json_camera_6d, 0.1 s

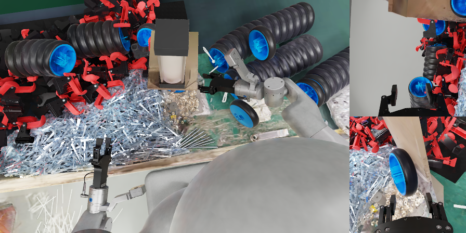R 107 -131 895, -81 -22 54, 51 -72 47, 55. L -221 83 745, 9 -100 3, 16 4 99, 53. Camera 944, 0 -27 -96
{"right": {"position": [0.107, -0.131, 0.895], "rotation": [-0.285, -0.658, -0.697, 0.511, -0.719, 0.471], "gripper": 0.055}, "left": {"position": [-0.221, 0.083, 0.745], "rotation": [0.983, 0.086, -0.160, 0.157, 0.040, 0.987], "gripper": 0.053}}

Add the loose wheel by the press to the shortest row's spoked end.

{"right": {"position": [0.104, -0.132, 0.894], "rotation": [-0.284, -0.657, -0.699, 0.508, -0.721, 0.471], "gripper": 0.055}, "left": {"position": [-0.221, 0.083, 0.745], "rotation": [0.983, 0.086, -0.160, 0.158, 0.040, 0.987], "gripper": 0.053}}
